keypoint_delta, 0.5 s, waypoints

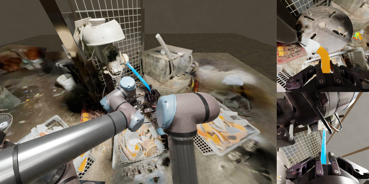R 64 422 488, -25 -55 80, 60 -73 -32, 31. L -63 567 426, -1 97 25, 100 2 -3, 35. Camera 1016, -2 69 72, 100 3 0

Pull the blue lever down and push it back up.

R521453467490542511486526521 L500500499466500502536501500
